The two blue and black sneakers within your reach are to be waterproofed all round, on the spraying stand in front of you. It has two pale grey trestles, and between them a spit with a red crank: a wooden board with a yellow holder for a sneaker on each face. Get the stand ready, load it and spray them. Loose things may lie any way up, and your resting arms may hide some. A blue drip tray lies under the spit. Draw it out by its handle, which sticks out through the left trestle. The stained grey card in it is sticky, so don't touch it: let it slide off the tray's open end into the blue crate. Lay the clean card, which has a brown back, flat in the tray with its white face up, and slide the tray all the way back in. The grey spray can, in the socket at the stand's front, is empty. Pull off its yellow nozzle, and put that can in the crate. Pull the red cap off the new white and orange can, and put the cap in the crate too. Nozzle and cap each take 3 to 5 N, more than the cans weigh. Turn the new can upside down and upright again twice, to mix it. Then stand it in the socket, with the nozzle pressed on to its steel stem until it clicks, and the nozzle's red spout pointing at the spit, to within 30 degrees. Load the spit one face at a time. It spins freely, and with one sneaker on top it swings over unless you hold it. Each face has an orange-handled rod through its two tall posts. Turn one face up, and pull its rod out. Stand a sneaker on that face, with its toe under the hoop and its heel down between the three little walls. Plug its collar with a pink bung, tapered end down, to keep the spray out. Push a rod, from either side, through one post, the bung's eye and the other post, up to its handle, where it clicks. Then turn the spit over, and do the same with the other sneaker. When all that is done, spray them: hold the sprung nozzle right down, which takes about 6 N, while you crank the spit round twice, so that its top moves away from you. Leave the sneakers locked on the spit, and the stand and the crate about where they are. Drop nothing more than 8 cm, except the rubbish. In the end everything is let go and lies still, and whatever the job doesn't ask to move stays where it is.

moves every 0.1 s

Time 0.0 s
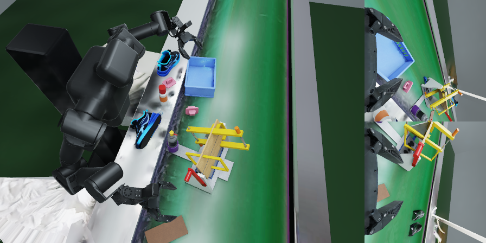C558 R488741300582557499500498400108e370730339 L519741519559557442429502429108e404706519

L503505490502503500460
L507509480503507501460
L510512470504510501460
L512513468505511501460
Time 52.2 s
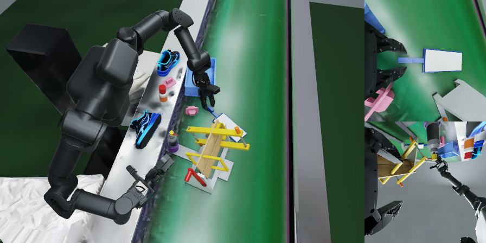C558 R482733357567476570490403477108e370721317 L539799461528590467424500435046e479677519

L502506498
L502504499
L501502499499500500460
L500501499499500500460
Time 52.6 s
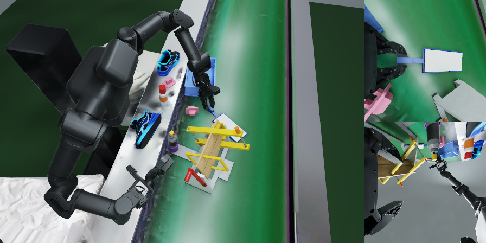C558 R482733357567476570490403477108e370721317 L539800460528590467424500435026e480677518

L500501500500500500465
L500501501500500500483
L500501500500500500483
L500501500500500500483
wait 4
L501490501
L503479501
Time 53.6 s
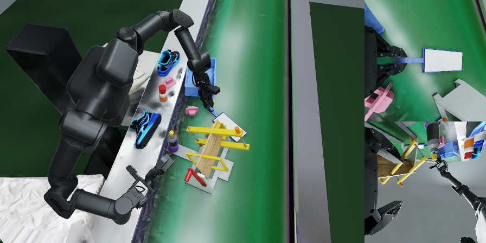C558 R482733357567476570490403477108e370721317 L539798461527591468424500435018e480676518

L518477500501505500490
L533481499501508499490
L531487500501506498490
L530491502501506499490
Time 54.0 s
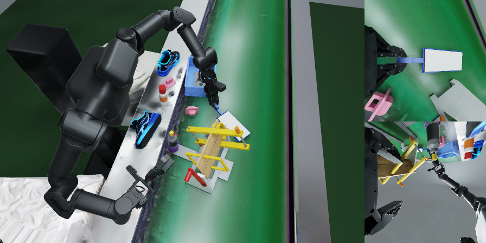C558 R482733357567476570490403477108e370721317 L547793462524591466418500443018e483674516

L533494502501509500490
L532494502501507499490
L530493506502508499490
L532492509503512499490
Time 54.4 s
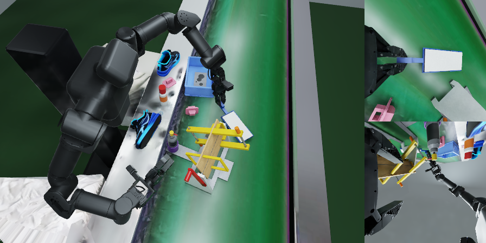C558 R482733357567476570490403477108e370721317 L558791464518592466411501455018e488674510

L528492507502509498490
L521493509502510499490
L518493514502515500490
L514490520503516499490
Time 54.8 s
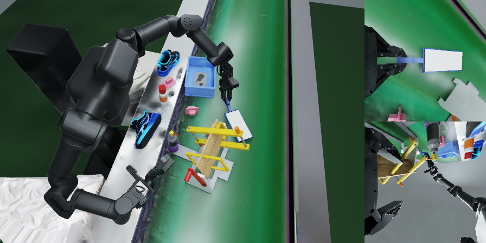C558 R482733357567476570490403477108e370721317 L566788468512593466404503473018e492675505

L506491524504516500490
L493491526504516500490
L486491526503515499490
L487494518501509500490
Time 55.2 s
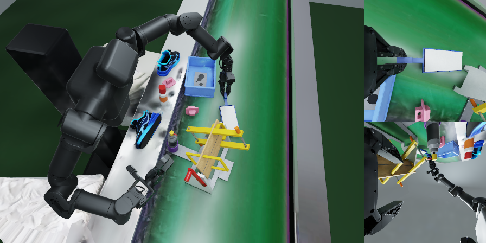C558 R482733357567476570490403477108e370721317 L563785479505595469400503494018e491674507

L488494513501509500490
L486493511501513499490
L490495510501508499490
L503498499501507499490
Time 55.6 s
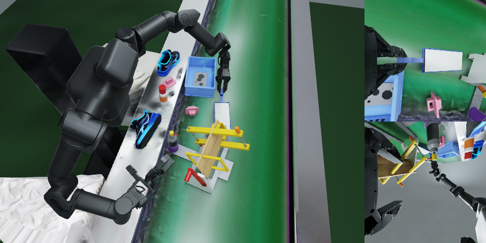C558 R482733357567476570490403477108e370721317 L559784484501596470400504508018e489673509

L511498490501509498490
L513499490501509498490
L509500494501506498490
L508500495501504498490
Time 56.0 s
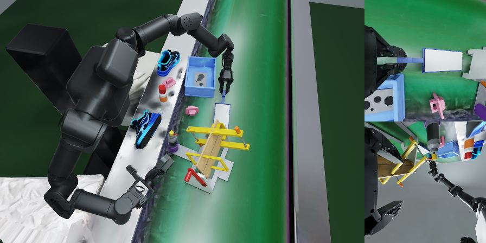C558 R482733357567476570490403477108e370721317 L562784481501596472402506518018e492675505

L507499494500503499490
L507499494500503499490
L506499495
L506499495500503499490
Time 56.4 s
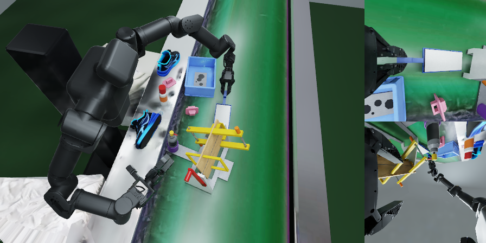C558 R482733357567476570490403477108e370721317 L564784480501596473403507522018e493676502

L506499495500503499490
L505499495
L503499497
L502499497
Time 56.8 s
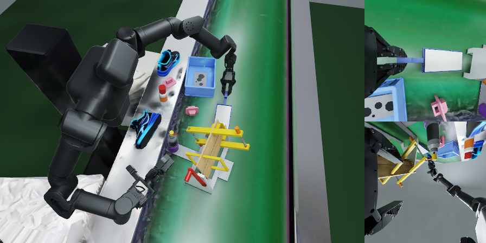C558 R482733357567476570490403477108e370721317 L565785479501596473403507524018e494677501

L502499497
L502498497
L502498497
L501498497
L501498497
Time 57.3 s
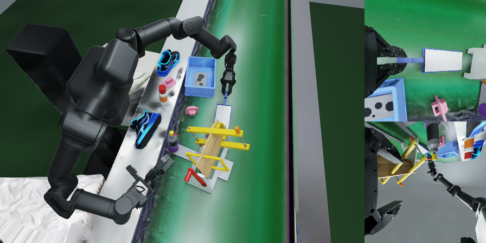C558 R482733357567476570490403477108e370721317 L565785479501596473403507524018e494677501

L501498497
L502498498
L502498498
L502498498
L502498498
L502498498
L501498498
L501499499
hold
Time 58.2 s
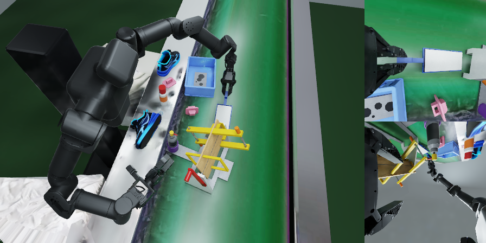C558 R482733357567476570490403477108e370721317 L566784479501596473403508524018e494677501

hold
hold
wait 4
L503500489499504499490
L506500479498507499490
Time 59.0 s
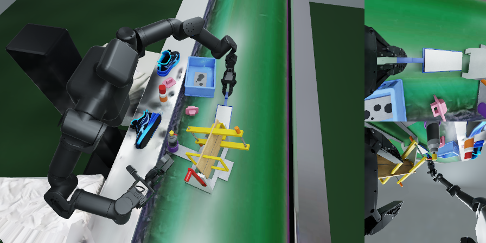C558 R482733357567476570490403477108e370721317 L567784476500596471404509527018e495678499

L504502478499506499490
L501503484500503499490
L496502494
L494500500500502499490
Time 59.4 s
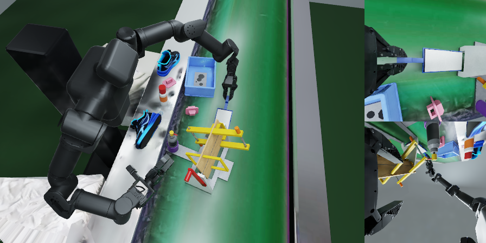C558 R482733357567476570490403477108e370721317 L566785469500596470406510532018e496678496

L501499501501503499490
L507500497501505499490
L505501495501504499490
L500503495501502500490
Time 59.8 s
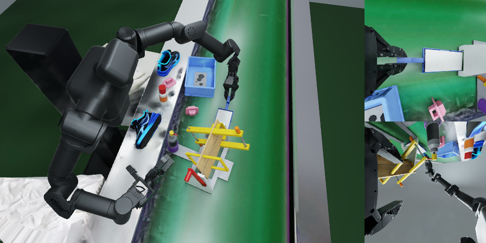C558 R482733357567476570490403477108e370721317 L568784468500596471407511536018e497679494

L499502494
L499502492500502500490
L500502494
L500501495
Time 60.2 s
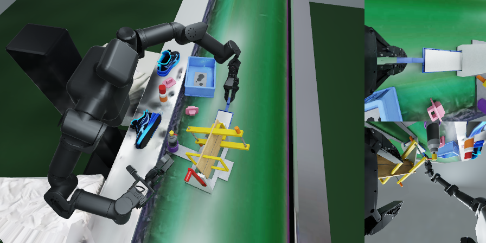C558 R482733357567476570490403477108e370721317 L568785465500596471408511537018e498680493

L500501495501501501490
L500501495
L500501494500502500490
L500501497
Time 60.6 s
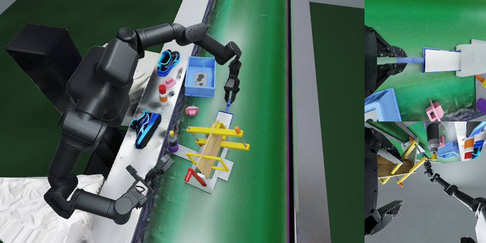C558 R482733357567476570490403477108e370721317 L569785463499596471408511539018e498680492

hold
hold
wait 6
L498502492
L498503483500502501490
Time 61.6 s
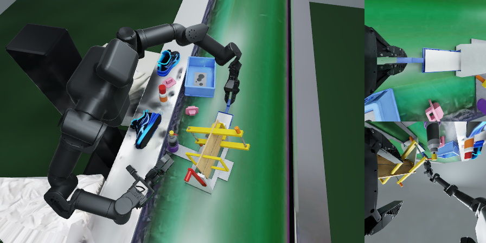C558 R482733357567476570490403477108e370721317 L568785462499596472409511540018e499680491

L496504474498503502490
L494507471497503502490
L492511471496502502490
L491513470495502503490
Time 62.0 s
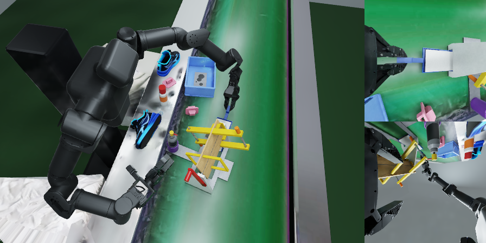C558 R482733357567476570490403477108e370721317 L566789450495594468410510543018e500684486

L489514469495502503490
L488515469495501503490
L491510478497500502490
L491509478498500503490
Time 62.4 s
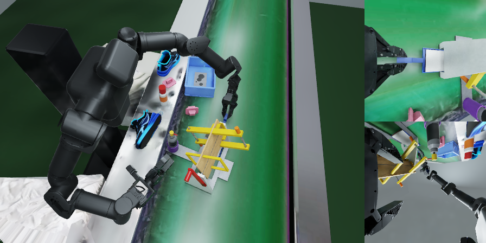C558 R482733357567476570490403477108e370721317 L562794440491592463410509544018e500689480

L489510473497500504490
L490509474497500503490
L489507475499500504490
L488506471500500505490
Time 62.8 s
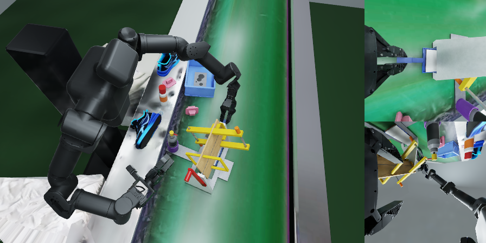C558 R482733357567476570490403477108e370721317 L557797429486591461410505544018e500692475

L488505472500501504490
L490504477500500503490
L490503480500500503490
L490502478500500503490
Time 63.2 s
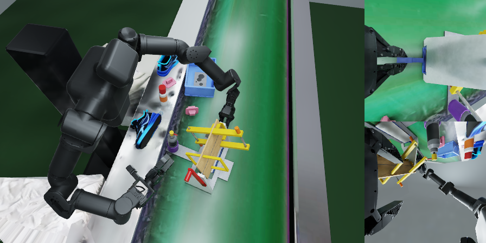C558 R482733357567476570490403477108e370721317 L553799421482591461410501544018e500693471

L493500487
L495499489
L496499490
L495500490
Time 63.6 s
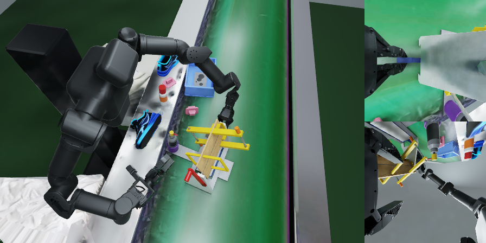C558 R482733357567476570490403477108e370721317 L551799416482590461410500544018e501692470

L496500492
L497500494499500501490
L497500494
L497499493
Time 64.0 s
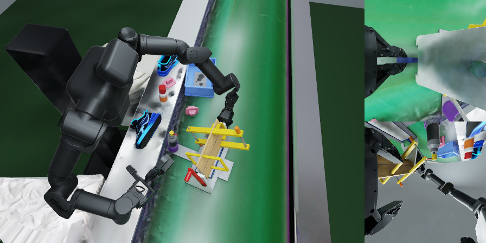C558 R482733357567476570490403477108e370721317 L550800414481590461410500544018e501692469

L497499493
L496499492
L497499493
L498499496
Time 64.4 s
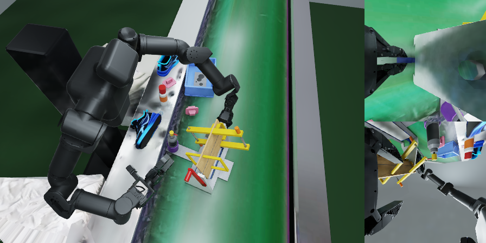C558 R482733357567476570490403477108e370721317 L549800413481590461410500544018e501691469

L499499498
L499499498
L499499498
L499499498
L499499498
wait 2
L499500498500500501525
L499500498500500501525
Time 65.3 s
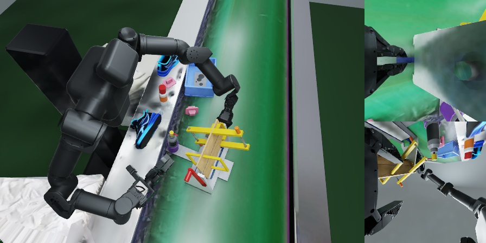C558 R482733357567476570490403477108e370721317 L549799412480590461410499544027e501691469

L501500499500500500521
L503501504500500500508
L503501504
L503501503
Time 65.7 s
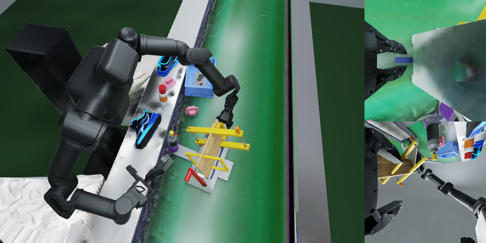C558 R482733357567476570490403477108e370721317 L549799411479590461411499545041e501692468

L502500502
L502500502
L502500503
L503500504
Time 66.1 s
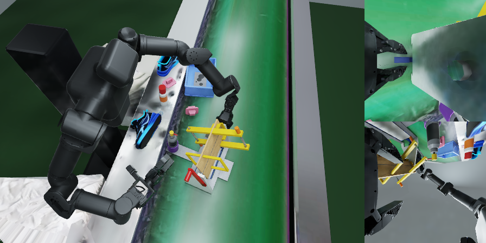C558 R482733357567476570490403477108e370721317 L548799411479589460411499545041e501691469

L506490508
L508479513
L504467519
L496460521
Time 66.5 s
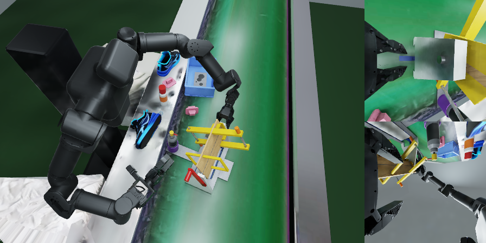C558 R482733357567476570490403477108e370721317 L548792414479589460411498545041e502685474

R498503504503501506460 L479463517500499499539
R497505509506501513460 L464469512499499499539
R492510518511502522460 L452474509497499501529
R489513523515504529460 L452476508496498501511
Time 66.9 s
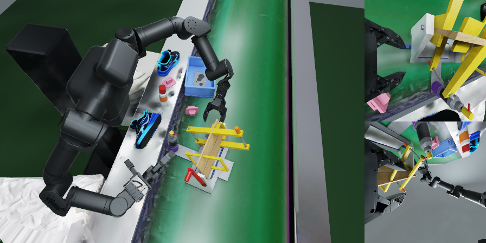C558 R481735360574485565511407466068e363718319 L533778419479588457410499543078e498670495

R485517528518504533465 L452479504495498501500
R484517530519504534476 L451481501494498502500
R484516531518503535487 L450483498493497503500
R484514531518503535500 L450485496492496503500
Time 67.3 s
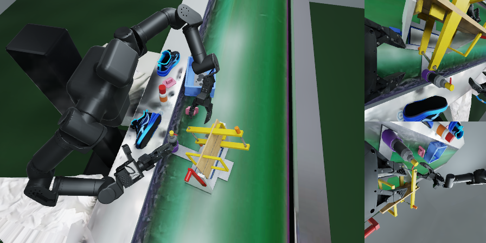C558 R477742371580508559549434442040e350709324 L512770419478583448408500540080e489666509

R485512531519504534500 L449486493490496503500
R485511531519505534500 L450488493489495504500
R487509529518504532500 L450492489488495504500
R488507527516504529500 L449495485487495505500
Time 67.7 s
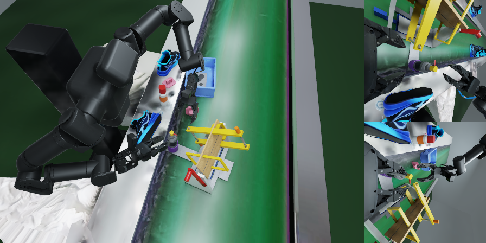C558 R472748381576529559565476428039e342703329 L494766415478573436406502535080e480668519

R492504520512503521500 L456503479486494506500
R495501515509502514500 L466510476485494507500
R498500507504501507500 L480516481489496506500
R501497503 L492519487493496504500
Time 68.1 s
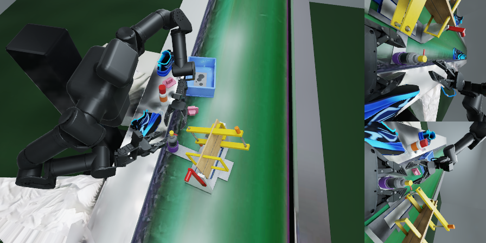C558 R470750387570538561565500424039e341704333 L479767404477555419404500527080e480675518

R501498501 L500512494497497502500
L501507501
L504503502
L503503502
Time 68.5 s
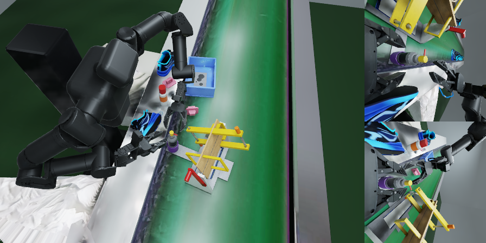C558 R470750387570538561565500424039e341704333 L478769403477553418403499526080e481677516

L503503502
L503503502
L502502501
L502501501
L502501501
L502501501
L502501501
L502501501
L502501501
L502501501
L502501501
L502501501
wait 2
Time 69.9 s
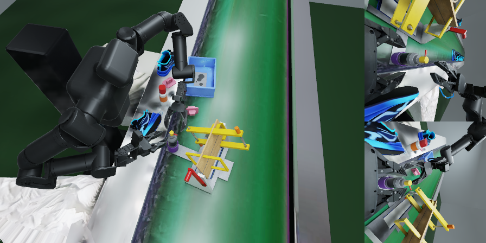C558 R470750387570538561565500424039e341704333 L479770403478553418403499526080e482678516

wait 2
L498506491
L496513481
L493515478500501499500
L494513482
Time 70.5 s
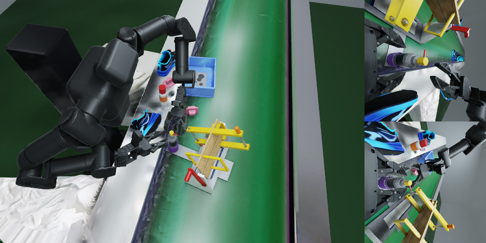C558 R470750387570538561565500424039e341704333 L478774396479553418403501525080e486681510

L495511486
L496508490
L496507492
L497506492
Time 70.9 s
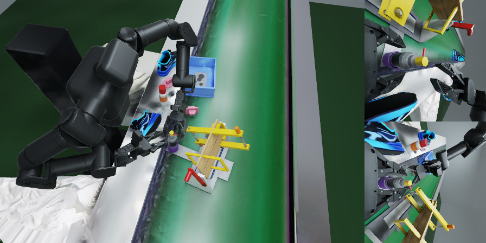C558 R470750387570538561565500424039e341704333 L477777392479553418403501526080e489684506

L497505493
L497505494
L497504495
L497503496
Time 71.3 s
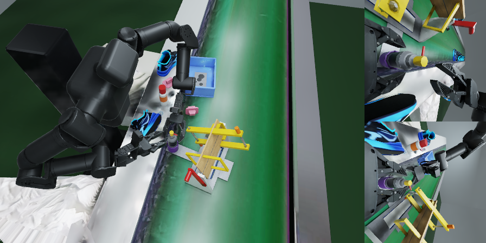C558 R470750387570538561565500424039e341704333 L477778390479553418403501526080e490685504

L499502498500500500460
L499502499500500500460
L499501499500500500460
L498500499500500500460
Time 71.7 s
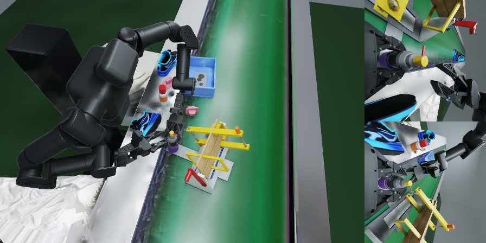C558 R470750387570538561565500424039e341704333 L477778390479554418403501525053e490685504

L498500499500500500460
L498500499500500501460
L499500499500493501490
L500500499500487500490
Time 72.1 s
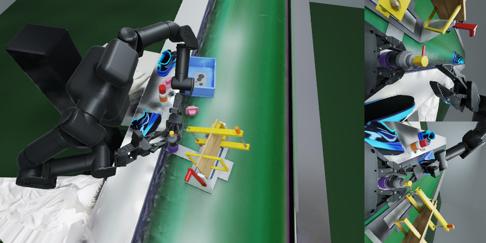C558 R470750387570538561565500424039e341704333 L477778390484554417402500519054e489686505

L501499500500483500490
L502499500500482500490
L502499500499481500490
L502498500499481500490
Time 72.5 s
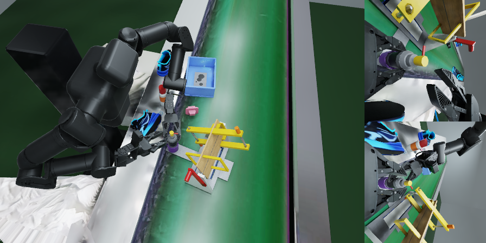C558 R470750387570538561565500424039e341704333 L478778390507553416400501492054e486689508

L501498500500483501490
L501498499500486501490
L500498499500492500490
L499499498
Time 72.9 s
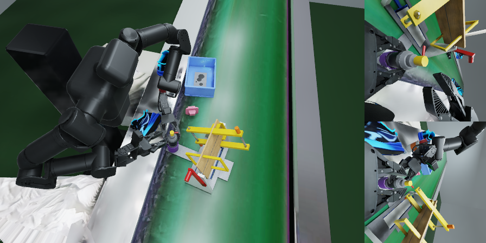C558 R470750387570538561565500424039e341704333 L479778390520554418403501476054e484692508

L499499498
L499499498
L499499499
L499498499
L499499499
L499499499
L499499499
L499499499
L499499499
L499498499
L499498499
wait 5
R506504506
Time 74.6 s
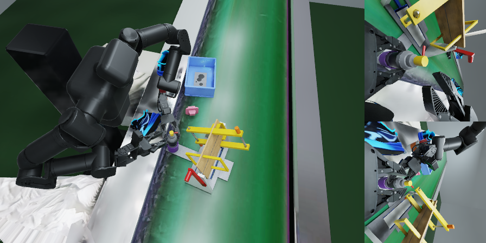C558 R470750387570538561565500424039e341705333 L478778390520554418403500476054e484692508

R512507511
R510505509
R509504507
R509506507
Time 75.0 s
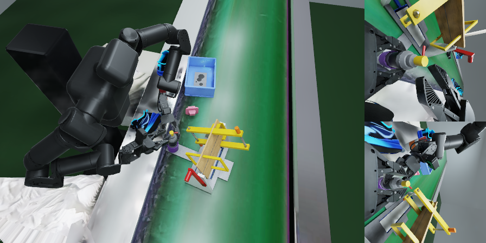C558 R474752391570538561566501424039e345710335 L478778390520554418403500476054e484692508

R509505507
R507504506
R505503505
R505504504
